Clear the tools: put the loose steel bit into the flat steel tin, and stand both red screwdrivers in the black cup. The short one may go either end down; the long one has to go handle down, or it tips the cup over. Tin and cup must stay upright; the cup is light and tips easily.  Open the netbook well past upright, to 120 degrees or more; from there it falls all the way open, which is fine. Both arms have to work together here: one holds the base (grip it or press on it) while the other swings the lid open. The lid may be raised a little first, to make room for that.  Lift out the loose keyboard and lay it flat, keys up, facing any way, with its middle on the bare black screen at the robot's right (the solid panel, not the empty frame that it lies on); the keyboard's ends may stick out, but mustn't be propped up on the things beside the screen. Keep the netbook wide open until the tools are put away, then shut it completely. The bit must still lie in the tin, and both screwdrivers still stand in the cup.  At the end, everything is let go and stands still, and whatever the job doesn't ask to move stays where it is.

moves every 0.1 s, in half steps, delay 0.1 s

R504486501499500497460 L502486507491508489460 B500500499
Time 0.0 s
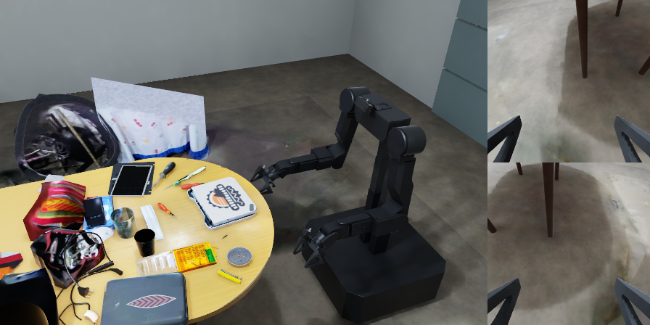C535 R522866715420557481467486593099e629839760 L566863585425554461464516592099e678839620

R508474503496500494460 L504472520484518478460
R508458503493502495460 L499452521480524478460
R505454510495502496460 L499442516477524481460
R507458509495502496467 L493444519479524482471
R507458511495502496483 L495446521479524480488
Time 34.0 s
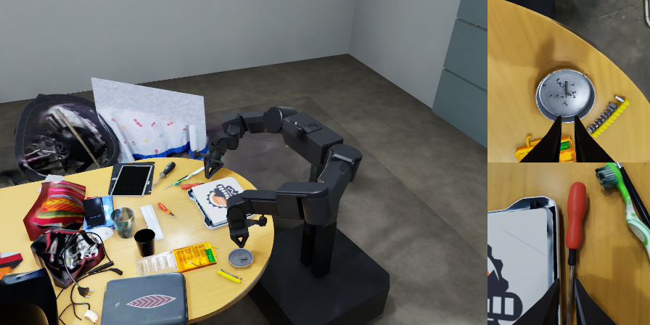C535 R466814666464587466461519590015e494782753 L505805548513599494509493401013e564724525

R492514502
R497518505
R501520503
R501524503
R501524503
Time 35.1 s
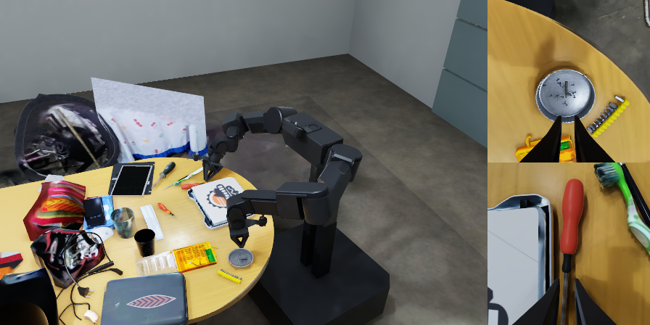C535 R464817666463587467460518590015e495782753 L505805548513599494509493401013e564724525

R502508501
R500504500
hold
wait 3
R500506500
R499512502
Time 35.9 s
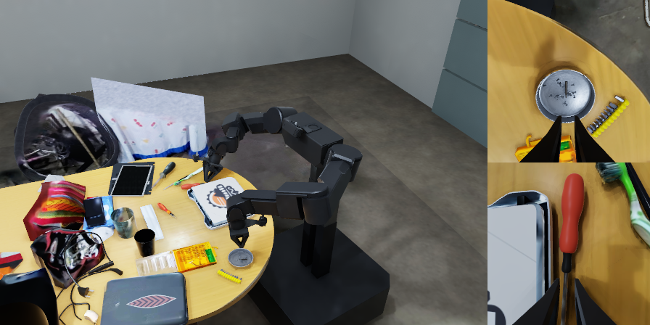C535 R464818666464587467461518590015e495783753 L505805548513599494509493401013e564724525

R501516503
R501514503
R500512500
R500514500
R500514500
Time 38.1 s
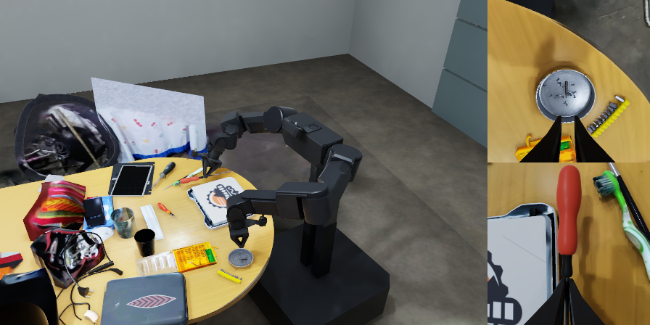C535 R464813666464587466461519590005e493781752 L505805548513599494509493401013e564724525

R502488501
R502488501
R499488502
R500492500
R500496500
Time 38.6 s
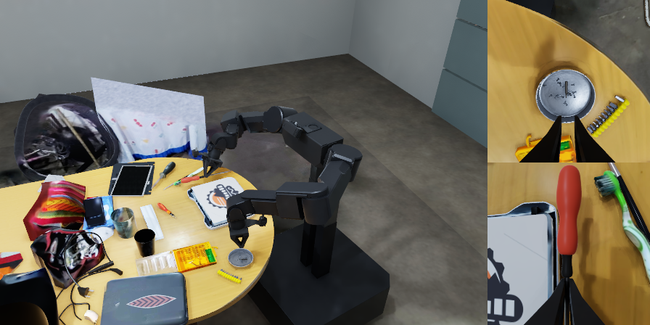C535 R464812666464587466460518590005e493780752 L505805548513599494509493401013e564724525

hold
hold
hold
R492482486504486505496 L504496516503490511540
R486462473507470511496 L507490532506480525540
R469448470508468518496 L516486547511480528540
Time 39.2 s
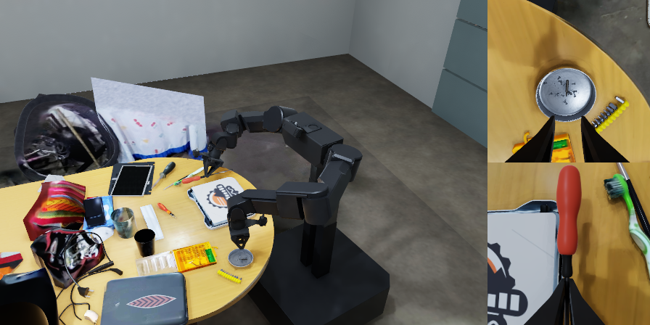C535 R465809664465587464451516586005e491778752 L505805549508600495516494401037e565725524

R469456474509470517496 L518484548513480529540
R467458473509472517496e476460490 L515484549513482529540
R467456473510472515496e474456489 L515484549516484528525
R469454474511472516496 L514484548516482528509
R470458473510472515496 L515486546518480529500
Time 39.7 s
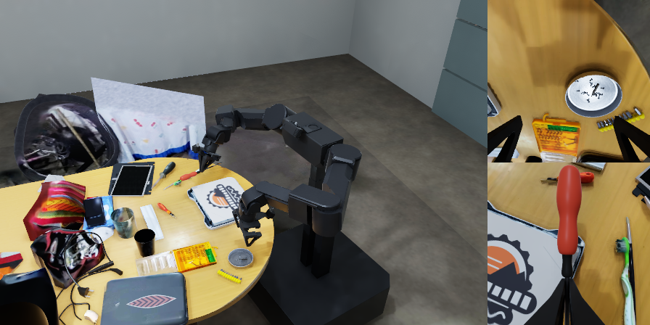C535 R460796655462583460425498566005e486770749 L508802559483598504536510407098e574733518

R470458468507472516496 L514486550518482529500
R467456466507472516496 L515486549519482527500e530576485
R471456459507470516496e473468475 L513486549520484528500e527584490
R471456459505472515496e471464474 L510484541520482528500
R470454464509472517496 L514490543524482526500
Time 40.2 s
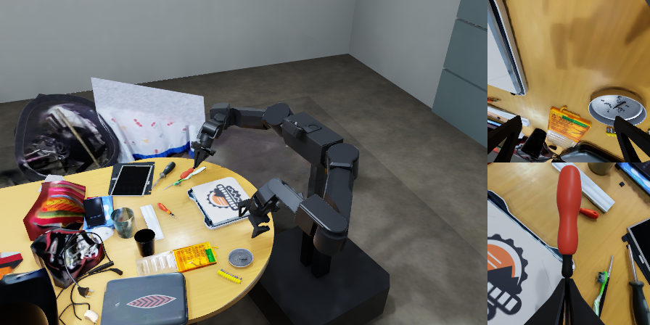C535 R455785648461581456411478539005e481764745 L510801570459590513548534419098e580754515

R469458463508472514496 L509492547525484529500
R470460452505470515496 L507490551527484530500e517628526
R468462453507472516496e471468462 L506490560528486528500e517612531
R466466452507472516496e471462459 L503488546525484529500
R464466451509472517496 L508492553529484526500
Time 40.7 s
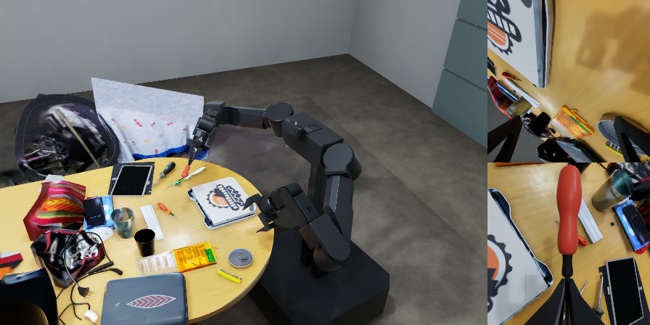C535 R450775639460578451409459509005e475758738 L514801580437575520551560438098e587784520

R463474445509472517496 L516500563530486525500
R461474440508472518496 L513498564530488527500e538558530
R460478441508474518496 L516500559530488525500e550530514
R460482441507474520496e474470445 L528514551522490518500
R463488441508474518496e477472445 L528516559527492516500
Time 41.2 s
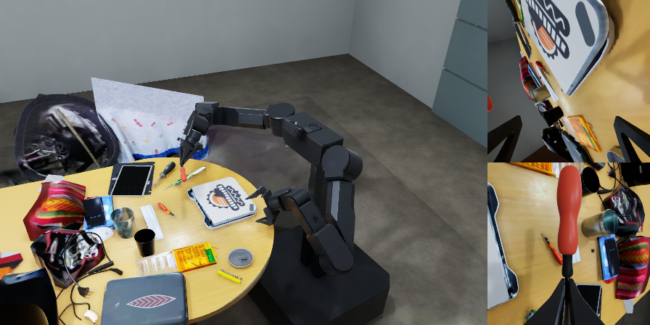C535 R443768627460574447421442480004e469752727 L515800594418551527541584464098e595805530

R462490442509474520496 L531514570531494518500
R462494438508474518496 L525508571533496519500
R464500439510474518496 L528512577535500516500e555544549
R464496439508474518496 L525512568518500509500e517534538
R465494437508474518496 L527518567504504498500
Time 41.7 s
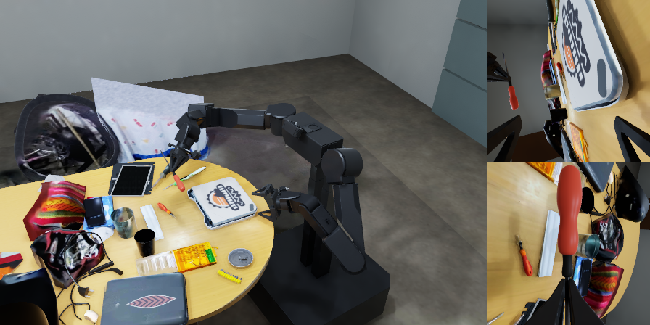C535 R435768614459571443444431454004e464748714 L520804608409529530527596489098e609818542

R470494438508474519496 L517498569
R471490436507474520496 L517494569505504503500
R472488437507474520496 L513498545504504500500
R473488435507474520496 L506496517e489498498
R475492436509474524496 L500494500e491488483
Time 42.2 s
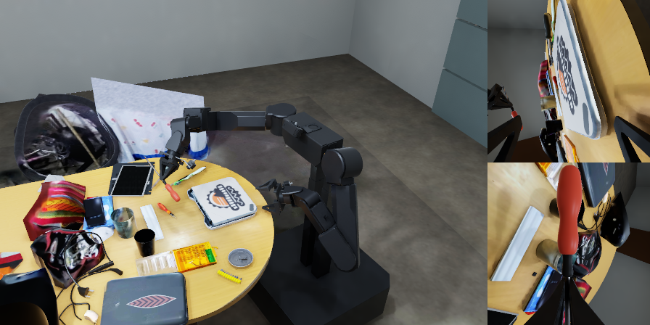C535 R426767600459567438475426437005e461745701 L524806621410529532528596491098e605826551

R476500439510474522496
R477502442512474523496 L499500495
R471502443512476526496 L499500495
R472502441512478523496 L499500495
R469504442512478523496 Le492486481
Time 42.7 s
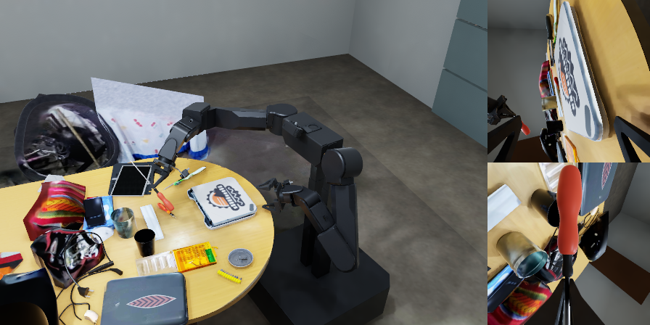C535 R420767586460563433510430429005e462735689 L524806622410529532527596491098e604825550

R467502443511478528496 Le491486480
R465502446511480528496
R466502445512480526496
R466498445511480525496
R474496466505490515496e508500456
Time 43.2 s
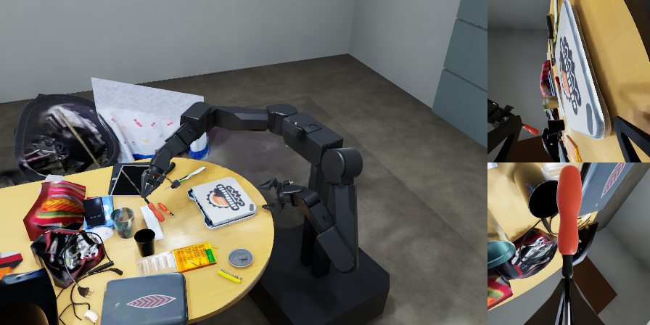C535 R414767572461559429544444429005e464730676 L524805622410528532527596490098e602823547

R473496475505494515496 Le490488485
R477500468504490516496 Le490488485
R480508463506490513496
R490512471505492508496
R487516483504496509496
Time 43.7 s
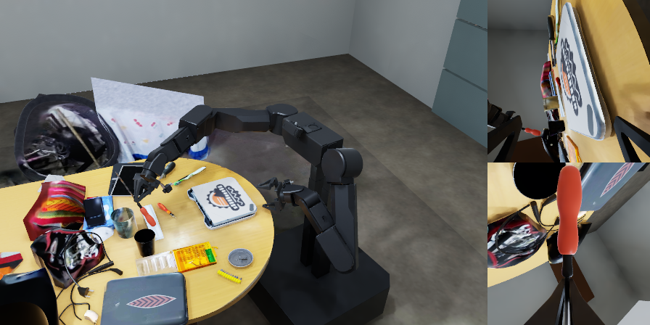C535 R409765564461556427559455433005e465729667 L524805622410528533526596491098e601822546

R486520492504496509496
R493526489505496508496 Le490488485
R498530485506494506496 Le490486482
R500534484504494505496
R497532486503496507496
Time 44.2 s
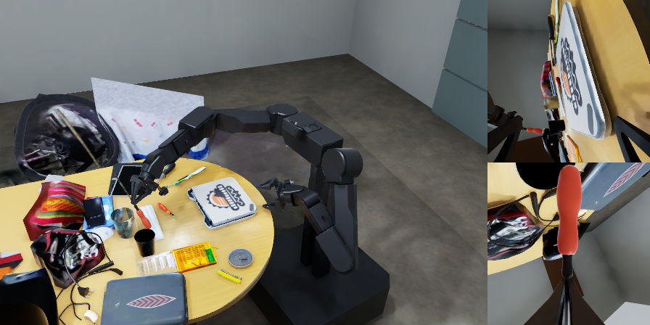C535 R407766563460555427567463436005e466730664 L524805622410528532526596490098e600821544

R497530489504496505496
R501522491
R502516492 Le493492491
R502514492 Le493492491
R502514492
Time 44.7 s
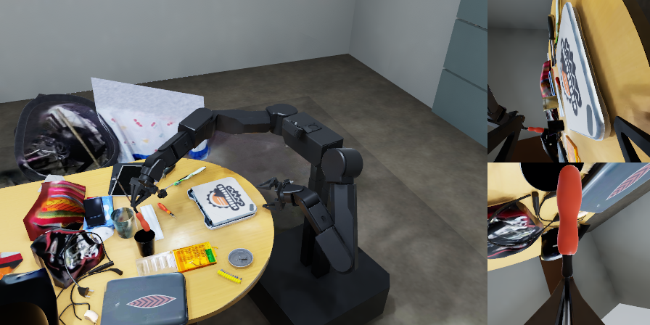C535 R407769562459554426570466437005e466731663 L524805622410528533526596491098e600820544

R502514492
R504514493
R502510497
hold
hold
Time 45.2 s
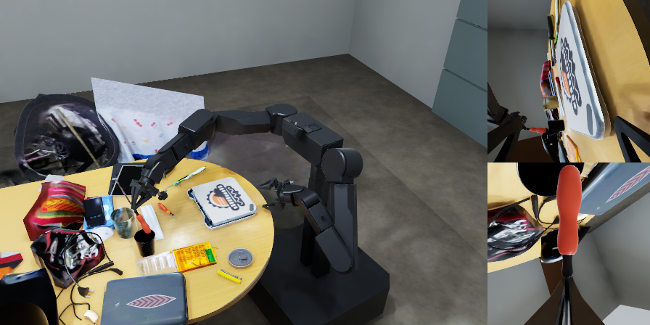C535 R407770561460555427569466437005e466732662 L524805622410528532526596491098e599820543

hold
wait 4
R495530501
R492560502
R492566505
R497570505
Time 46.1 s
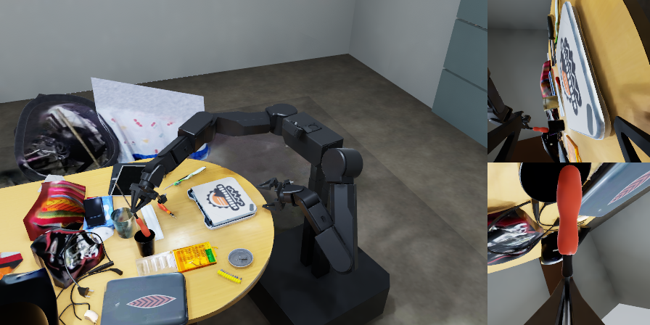C535 R406777561460555426570466437005e466735661 L524805622410528532526596491098e599820543

R497560501
R498550499
R501550503
R499536502
R497524501
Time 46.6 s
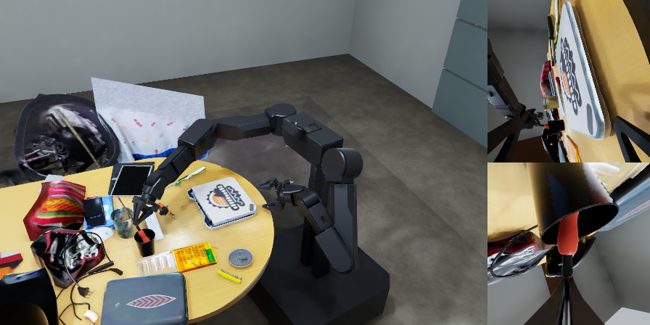C535 R406790561460555427569466437005e465743659 L524805622410528532526596491098e599820543

R497522501
R499514502
R499508502
R499502502500500500532
R497502501500500500532
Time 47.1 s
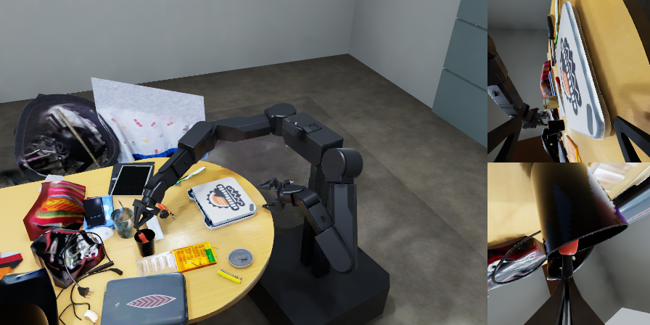C535 R406794561460555427569466437008e465745659 L524805622410528532526596491098e599820543

R497502501500500500524
R499502502500500500506
hold
R502504501
hold
R510488515
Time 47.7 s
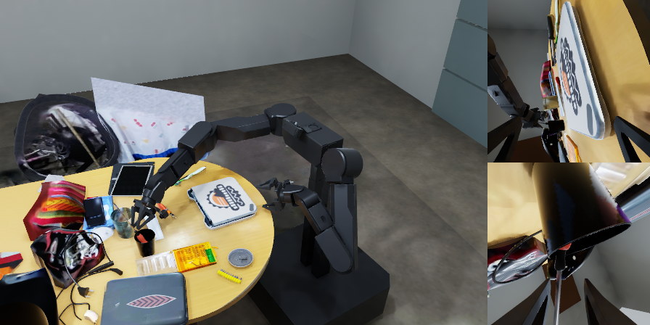C535 R406794561460555427569466437035e465745660 L524805622410528532526596491098e599820543

R518476532
R533452555
R533428569
R529436557493500489500
R525468541490502470500
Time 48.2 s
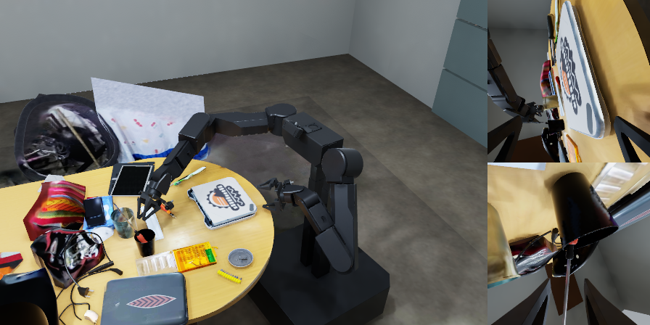C535 R410790572460557428567465435035e462741672 L525805622410528532526596491098e600820543

R512488538491506464500
R504494544491508464500
R500500551492510463500
R501504552494512464500
R503502549496510465500
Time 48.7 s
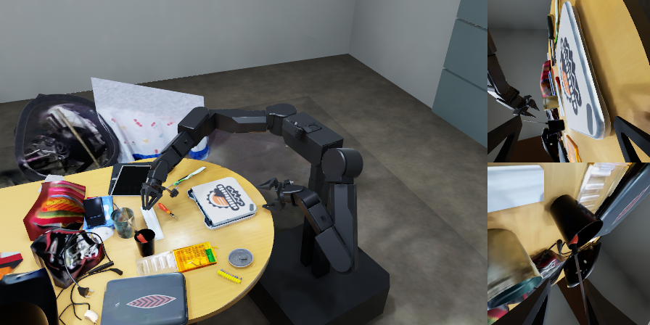C535 R413789582474563427548443433035e461740684 L524805622410528532526596491098e599820543

R505500545497510463500
R500500547496512465500
R499500548496512465500
R496504554498514464500
R494506552500516465500
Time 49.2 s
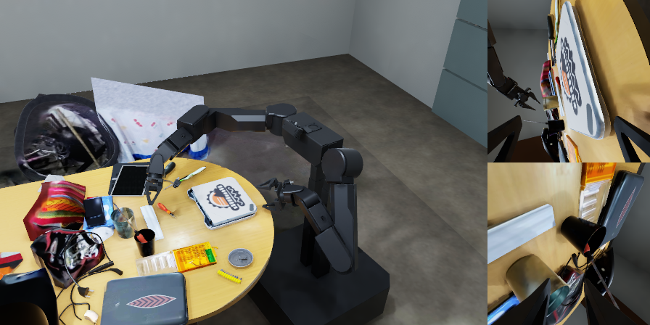C535 R416791593490569428522431431035e461741691 L524805622410528532526596491098e599820543

R491506550502516466500
R489508549503516464500
R489510549503518464500
R486510550503518467500e500512516
R488514551504518465500
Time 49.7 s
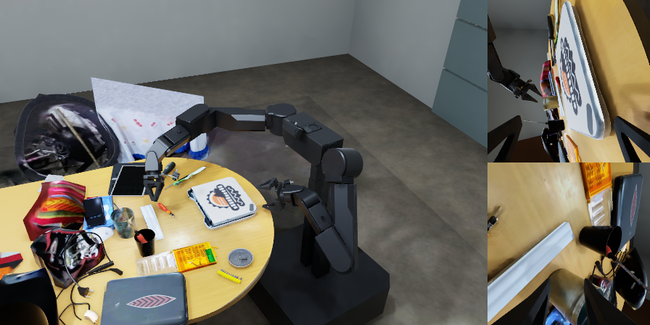C535 R418795603506573432492433427035e461742694 L524805622410528532526596491098e599820543

R488514547504518465500
R488516547506518466500
R489520545508518467500
R493524543511518467500
R494530541513518466500
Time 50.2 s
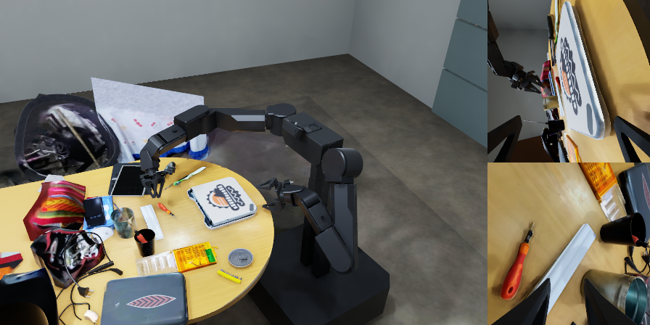C535 R417800614520574436463445425035e461743694 L524805622410528532526596491098e599820543

R493518519507510481500
R496516511507510485500
R501514517508510479500
R499516521508510479500
R495512513506508490500
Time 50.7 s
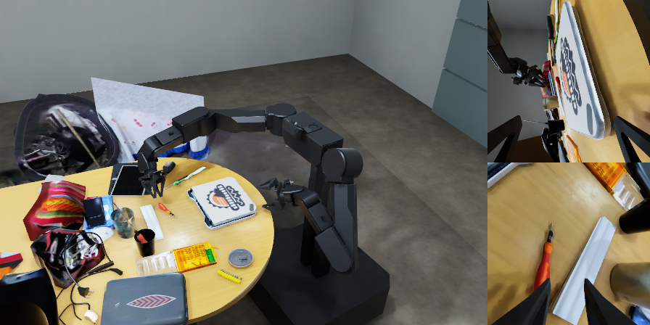C535 R418805620530574440446461425035e460744690 L524805622410528532526596491098e599820543

R496508511505506491500
R498508511506506490500
R497510510506506490500
R497510512506506490500
R496512514508506491500
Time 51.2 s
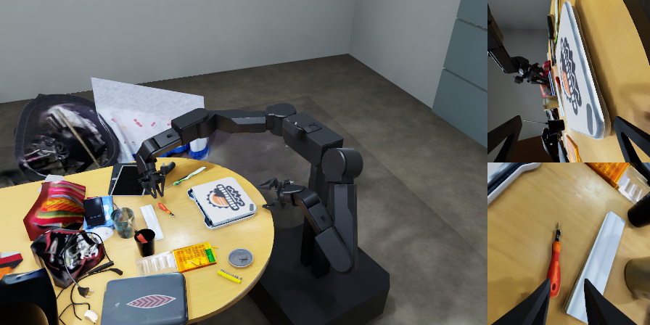C535 R418807623535574442439470426035e460744686 L524805622410528532526596491099e599820543

R496510514507506492500
R496506507505504496500
R498502503
hold
hold
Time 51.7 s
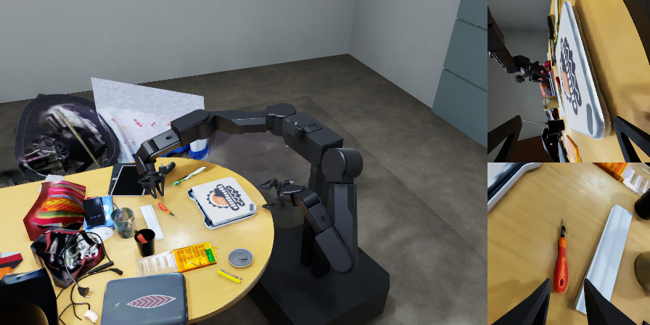C535 R418808625537574444436476427035e460744683 L524805622410528532526596491099e599820543

hold
R502514497505502496500
R504526493509504493500
R506536490512504491500
R508536491511502490500
R499534497508504495500
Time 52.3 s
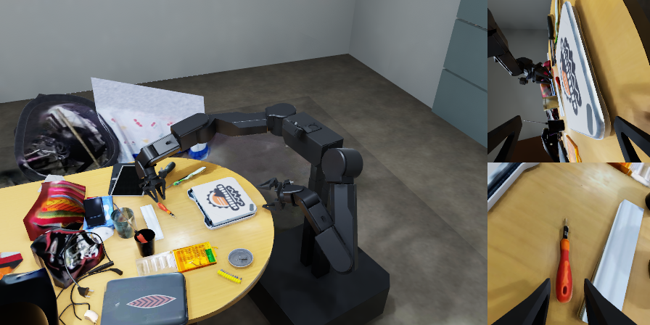C535 R419813623540575447434484426035e461746678 L524805622410528532526596491099e599820543

R495534504
R496526507
R498520503
R498510499
R499506497
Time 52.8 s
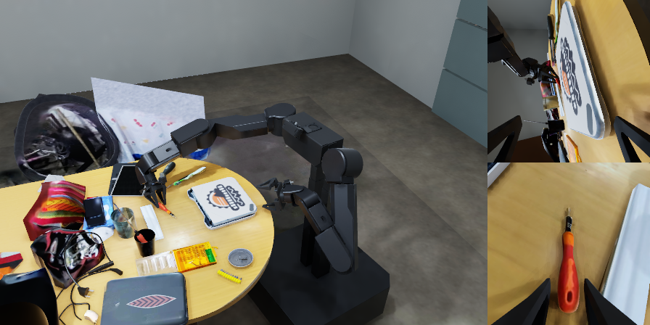C535 R419820623541576449433487427035e461750673 L524805622410528532526596491099e599820543

R498504499499500502465
R498500499499500502465
R501498498498500499479e501496494
R500500500498500499480e501496494
R498498503503500502480
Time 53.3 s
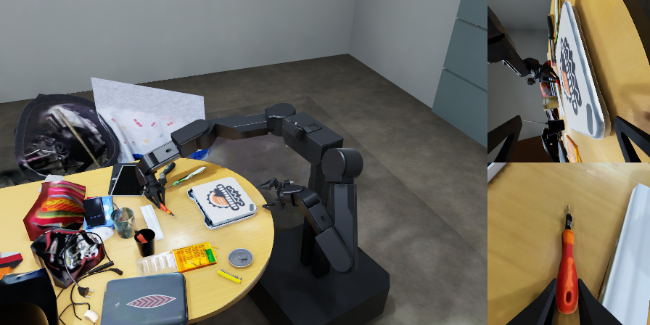C535 R420820623541575448433486427021e462751672 L524805622410528532526596491099e599820543

R497486501
R497474501
R499446502
R498416496
R491426499495498504490
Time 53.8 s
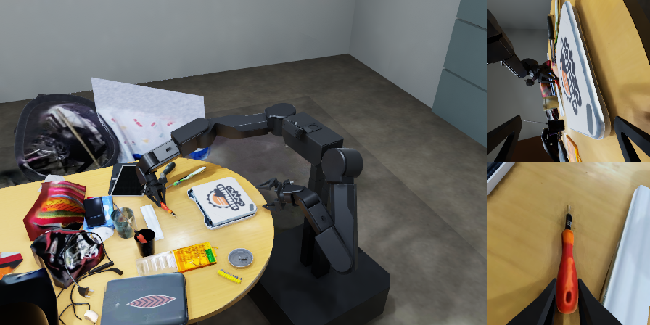C535 R420817623541576450432489427021e462749672 L524805622410528532526596491099e599820543

R492462502
R500492504
R501498505
R501498505
R501498505
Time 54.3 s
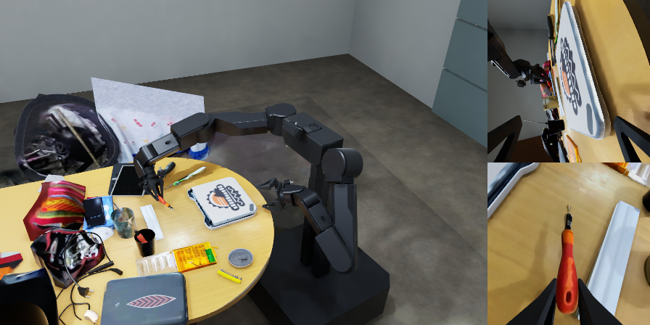C535 R419810622540576449433486427021e462743674 L524805622410528532526596491099e599820543

R500496504
R501496503
hold
hold
hold
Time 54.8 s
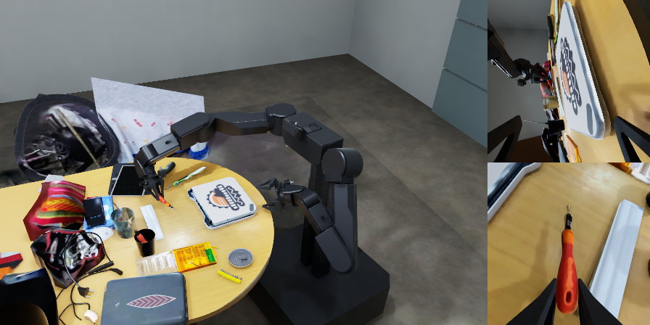C535 R419810623540576450433487427021e461743675 L524805622410528532526596491099e599820543

hold
hold
R499480490493494512490
R499460483486488527490
R501436475480484530490
R504424470479480532490
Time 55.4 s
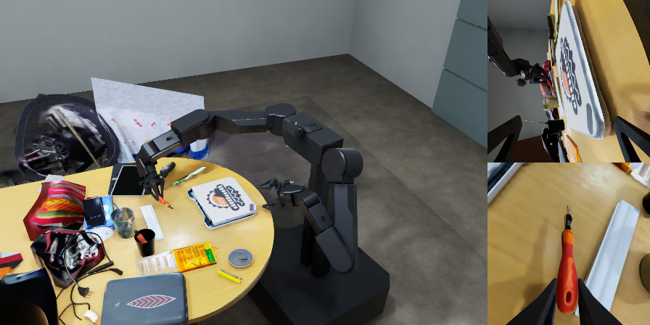C535 R419810623534579449437479425021e461742680 L524805622410528532526596491099e599820543

R507432465483480532490
R511436467486480531490
R507436469485480533490
R505436473487482534490
R503438476491482534490
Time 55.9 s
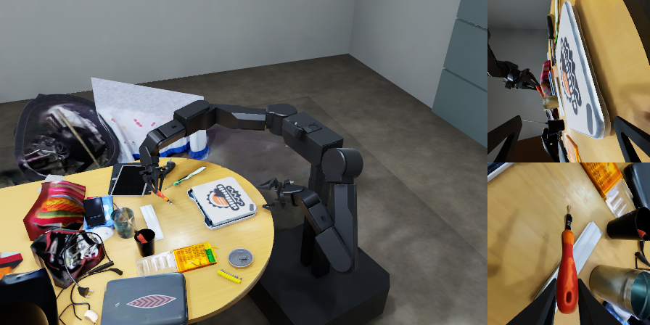C535 R418794616519579441461451422021e461736693 L524805622410528532526596491099e599820543

R504436474492482537490
R502436469492482537490
R503440467493482535490
R501446463494484536490
R502446462496482537490
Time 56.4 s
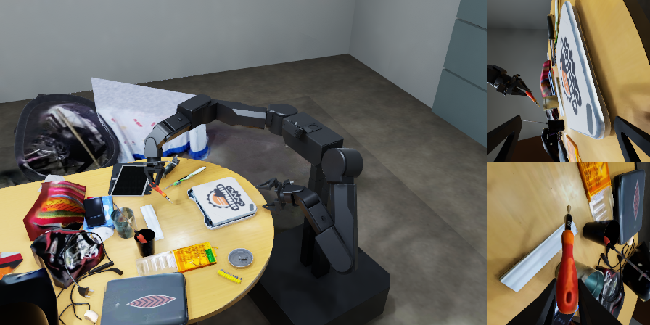C535 R418782609503579438489439422021e463731697 L524805622410528532526596491099e599820543

R503450455496482537490
R505454449498482538490
R508466444502482536490
R513470436502482536490
R512478433503482537490
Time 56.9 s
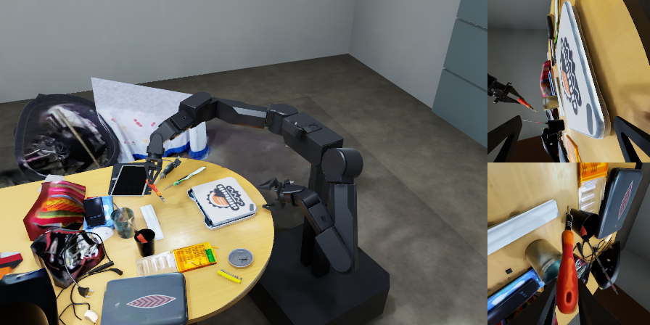C535 R416773600486575436519438424021e463728695 L524805622410528532526596491099e599820543

R510482436505482538490
R509486435508482537490
R510488433508484537490
R509490435508484537490
R508492437509484536490
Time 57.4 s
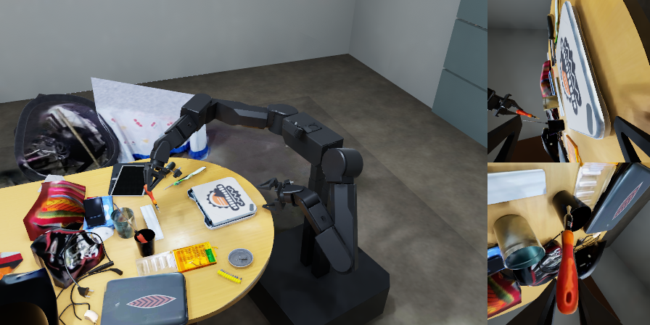C535 R416771586470571436548453426021e464725686 L524805622410528532526596491099e599820543

R505492438511486537490
R503490437511488537490
R500488458505494522490
R496488467505496519490
R488486469506496525490
